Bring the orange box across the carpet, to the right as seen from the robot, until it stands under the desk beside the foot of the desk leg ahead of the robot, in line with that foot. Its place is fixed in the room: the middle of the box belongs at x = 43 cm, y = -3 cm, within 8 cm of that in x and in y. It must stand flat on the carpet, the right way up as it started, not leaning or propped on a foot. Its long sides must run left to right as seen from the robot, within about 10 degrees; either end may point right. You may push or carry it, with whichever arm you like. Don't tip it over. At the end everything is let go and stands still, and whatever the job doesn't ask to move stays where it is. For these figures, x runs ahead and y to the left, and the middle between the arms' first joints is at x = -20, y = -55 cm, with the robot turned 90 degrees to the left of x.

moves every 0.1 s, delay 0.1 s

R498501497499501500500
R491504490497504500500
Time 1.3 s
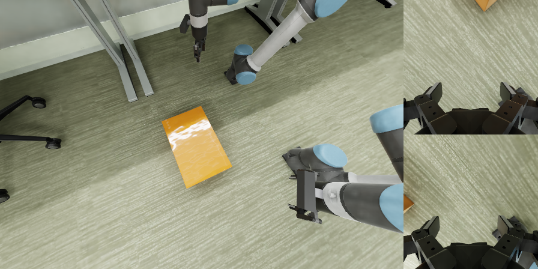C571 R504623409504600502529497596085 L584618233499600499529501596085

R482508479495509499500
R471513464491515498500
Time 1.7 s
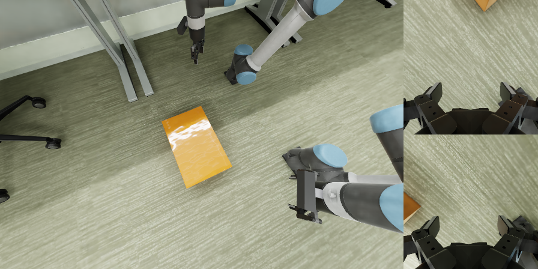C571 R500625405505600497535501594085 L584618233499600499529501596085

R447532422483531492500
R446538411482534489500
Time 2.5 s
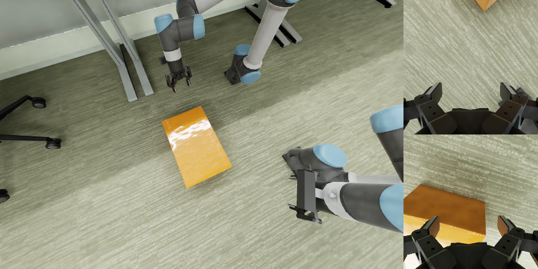C571 R476643364514592464579511560085 L584618233499600499529501596085

R486538433491521482500
R492529450493515486500
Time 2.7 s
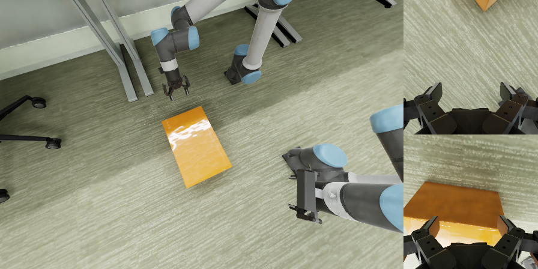C571 R473648354517589458587507550085 L584618233499600499529501596085

R496519468496509491500
R498512481498505494500
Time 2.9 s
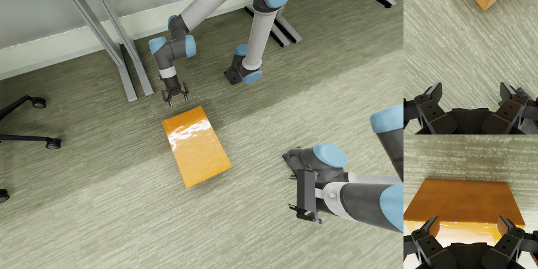C571 R471652347520586453590503543085 L584618233499600499529501596085

R500507490499503497500
R500504495
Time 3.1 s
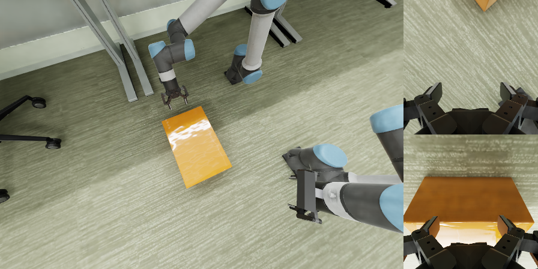C571 R471654345521585452591501541085 L584618233499600499529501596085

R501503497
R501502498
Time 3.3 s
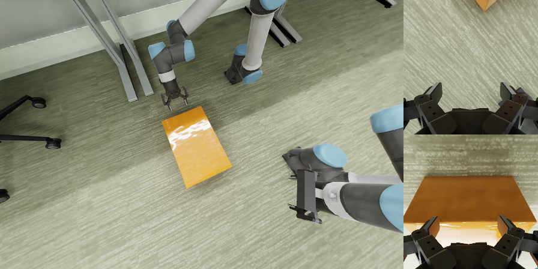C571 R471654344521585452592500540085 L584618233499600499529501596085

R502502499
R502502500
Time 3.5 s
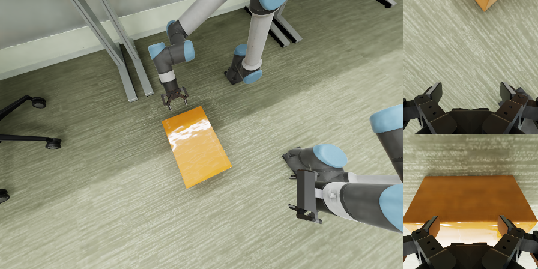C571 R471654344521585451592500539085 L584618233499600499529501596085

hold
hold
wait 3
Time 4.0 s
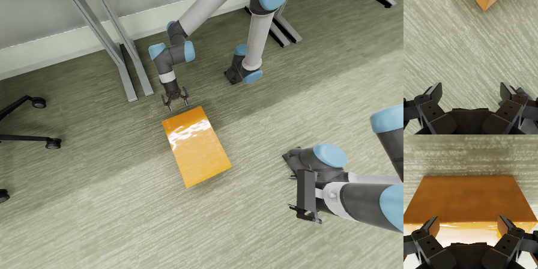C571 R471655344521585451592500539085 L584618233499600499529501596085

hold
L497501501501501500500
L487504503502504501500
L472508505505509502500
L454514508508514503500
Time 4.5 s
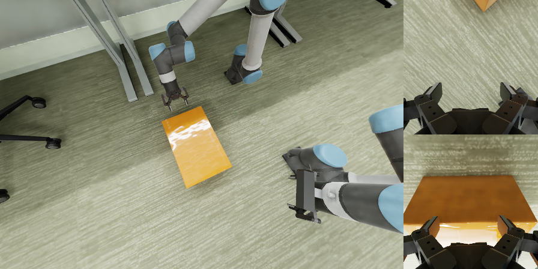C571 R471655344521585451592500540085 L584618234499600500530500595085

L435520510511520505500
L420528511514525507500
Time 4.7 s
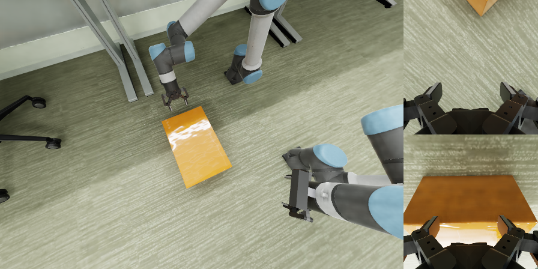C571 R471655344521585451592500540085 L579620235498600503535498594085

L407536511515530509500
L399544509516533512500
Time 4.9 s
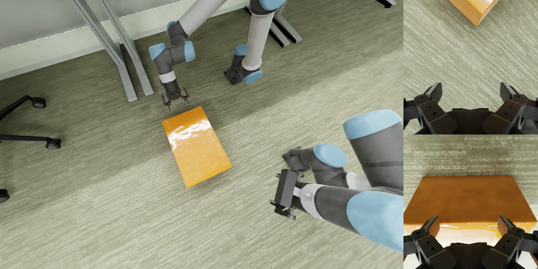C571 R471655344521585451592500540085 L570623236497600508544494590085

L395551506516535514500
L396557503516536517500
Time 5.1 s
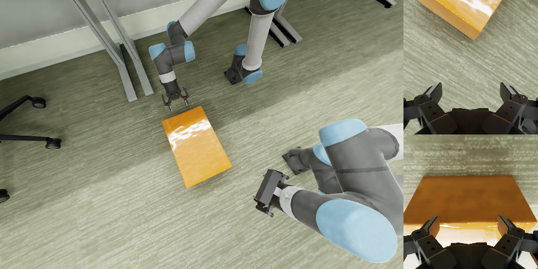C571 R471655344521585451592500540085 L558627238494599516556490582085

L400562500515535519500
L408564498514533520500
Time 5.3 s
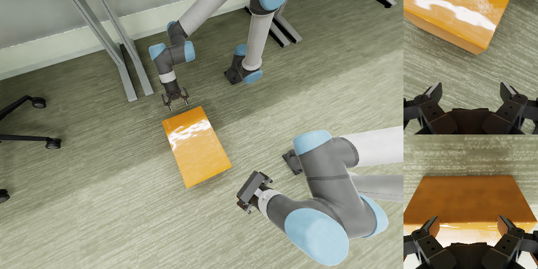C571 R471655344521585452592500540085 L545634238491597524568489572085

L418563496512530520500
L431558495510527518500
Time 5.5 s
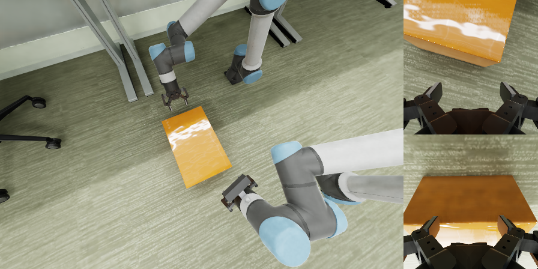C571 R471655344521585452592500540085 L534642238487594531579490561085

L445550495508522516500
L461538495506516512500
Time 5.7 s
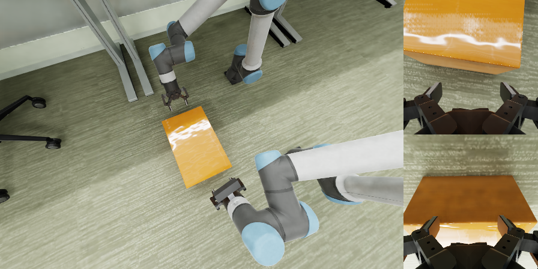C571 R471655344521585452592500540085 L525649238484591537586494551085

L475525496504510508500
L486514497502506505500
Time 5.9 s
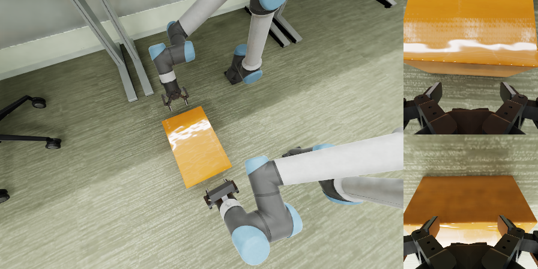C571 R471655344521585452592500540085 L520654238482589541590498544085

L493507498501503502500
L496503499
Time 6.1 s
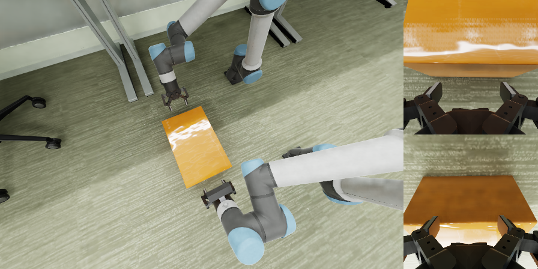C571 R471655344521585452592500540085 L518656237481588543591499541085

L498502499
hold
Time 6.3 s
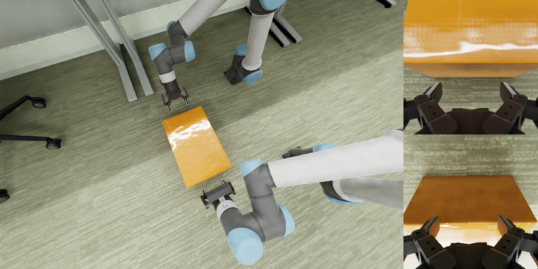C571 R471655344521585452592500540085 L517656237481588543591500541085

hold
hold
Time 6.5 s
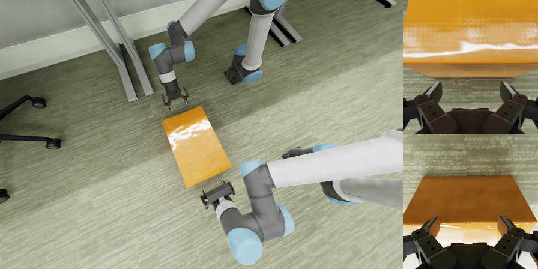C571 R471655344521585452592500540085 L517656237481588543591500541085

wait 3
R500505498 L500505502
R500511497 L499510504
R500517496 L499514505
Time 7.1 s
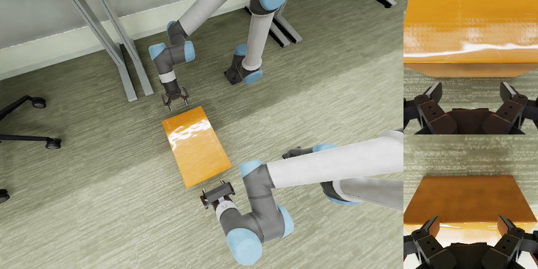C571 R471655344521585451592500539085 L517657237481588543591500541085

R502523495 L499518507
R503525495500499499500 L499520507
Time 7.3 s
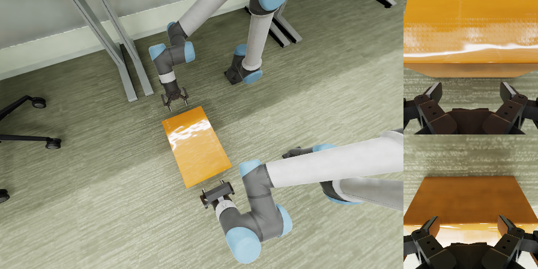C571 R471656343520585451592501539085 L517658237481588543591500541085

R504526495 L499520508
R504523495 L500517507
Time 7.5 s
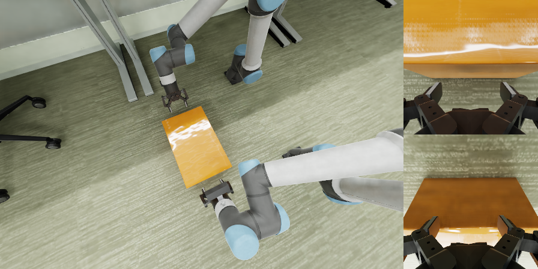C571 R471658343520585451592501539085 L516660238481588543591500541085

R504522495 L500516507
R505520495 L500515507
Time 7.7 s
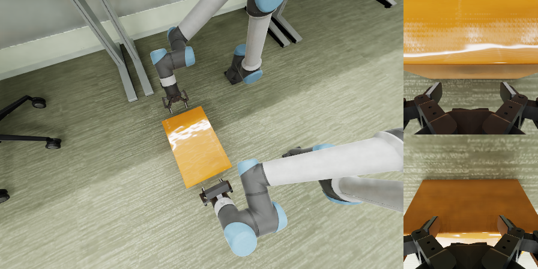C571 R471660342520585451592501540085 L516662239481588543591500541085

R505519495 L500515507
R505519494 L500514507
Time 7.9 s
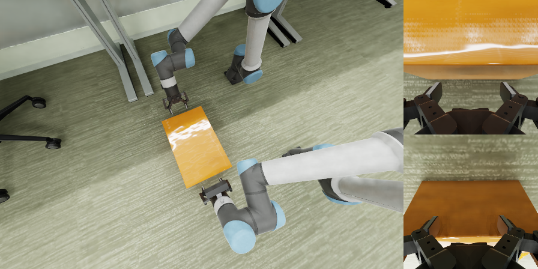C571 R471662342520585451592501540085 L516664240481588543591500541085

R505518495 L500513507
R505516495 L500511506
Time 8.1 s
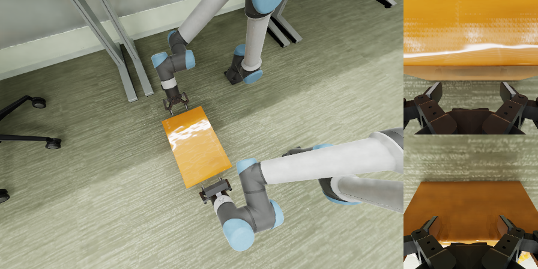C571 R471664342520585451592501540085 L516665240481588543591500541085

R505514495 L499510506
R506513495 L499509506
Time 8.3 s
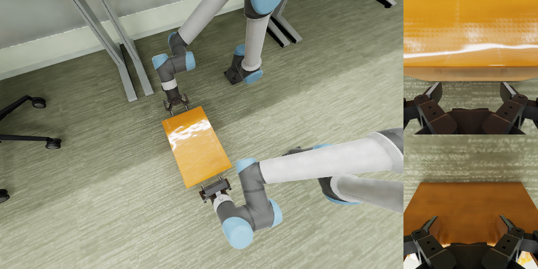C571 R471665341520585451592501540085 L516666241481588543591500541085

R506512494 L499508507
R506511494 L499507507
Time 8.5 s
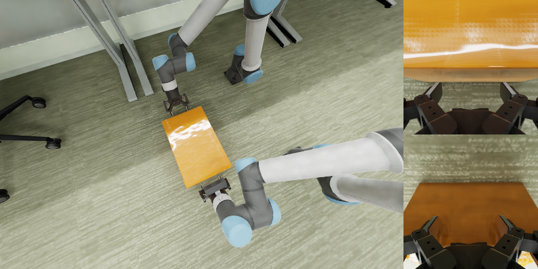C571 R471666341520585451592501540085 L515667241481588543591500541085

R506510495 L500506507
R506510495 L500506506
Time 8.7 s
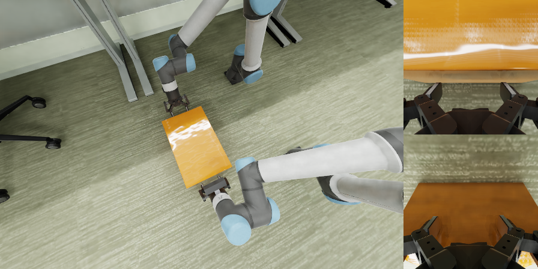C571 R471667340520585451592501540085 L515668242481588543591500541085

R505509496 L500506506
R505509496 L500505505
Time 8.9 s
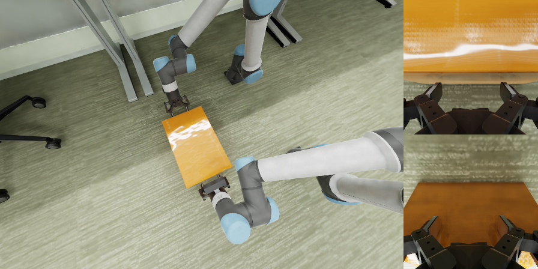C571 R471667340520585451592501540085 L515668243481588543591500541085

R505509496 L500505505
R505509496 L500505504
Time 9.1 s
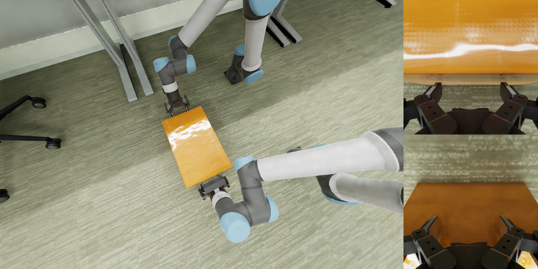C571 R472668339520585451592501540085 L515669243481588543591500541085

R505509496 L500505504
R505508496 L500505504
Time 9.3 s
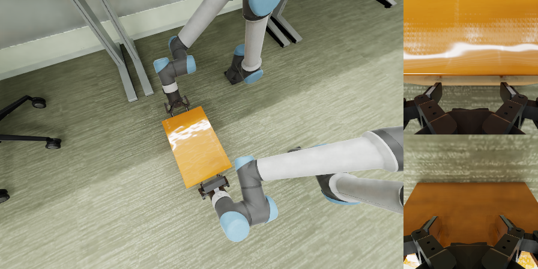C571 R472668339520585451592501540085 L514669244481588543591500541085

R505508496 L500505504
R505507496 L500504504
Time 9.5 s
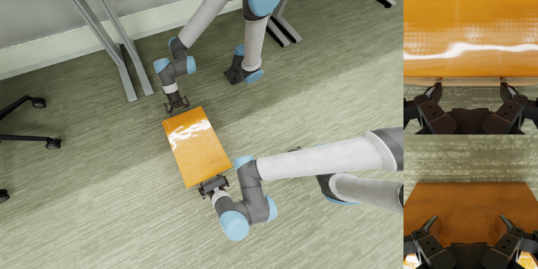C571 R472669339520585451592501540085 L514669244481588543591500541085

R506507496 L500503505
R506506496 L500503505
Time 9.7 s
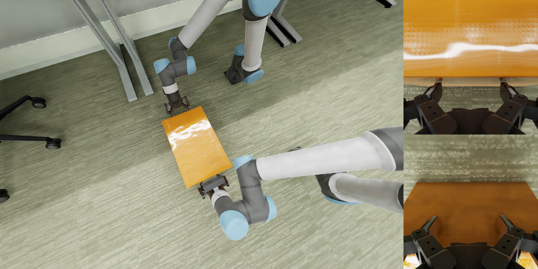C571 R472669338520585451592501540085 L514670244481588543591500541085

R506506496 L500503505
R506506496 L500503506
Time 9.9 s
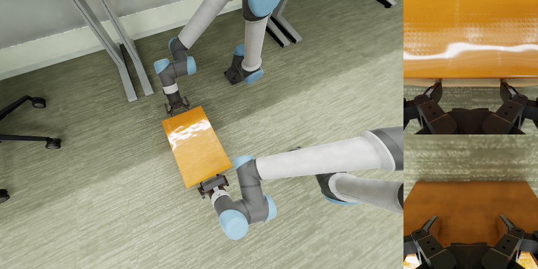C571 R472669338520585451592501540085 L514670245481588543591500541085

R506506497 L500503505
R506506497 L501502505
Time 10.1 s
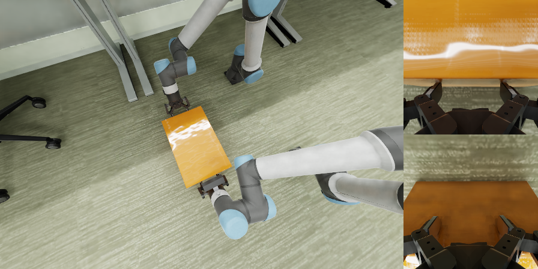C571 R472669338520585451592501540085 L514670245481588543591500541085

R506506497 L501502505
R506506497 L501502505
R506506497 L501501505
R506506497 L501501505
R506506497 L501501505
R506506497 L501501505
R505505503 L499501510
R503505508 L498501516
R502505514500498499500 L496501522
